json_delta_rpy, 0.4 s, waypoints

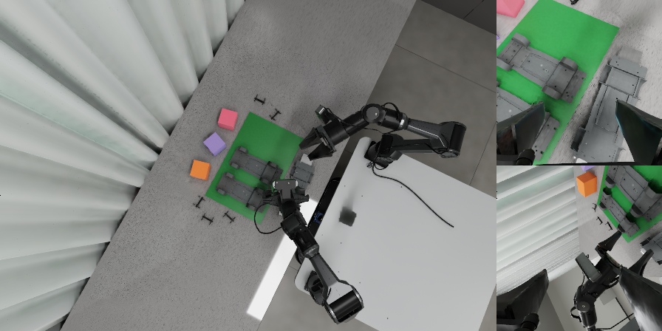R 282 -87 237, 53 79 -30, -50 0 -87, 88. L 292 35 86, 30 -49 -82, -88 -48 -4, 88. Camera 364 188 1327, 6 -14 -99, -89 -45 1

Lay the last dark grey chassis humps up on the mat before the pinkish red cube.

{"right": {"position": {"x": 0.2, "y": 0.1, "z": 0.4}, "rotation": {"roll": 0.0, "pitch": 0.0, "yaw": 0.1}}, "left": {"position": {"x": -49.9, "y": 2.6, "z": -9.3}, "rotation": {"roll": -2.2, "pitch": 0.4, "yaw": -23.5}, "grip": 0.89}}
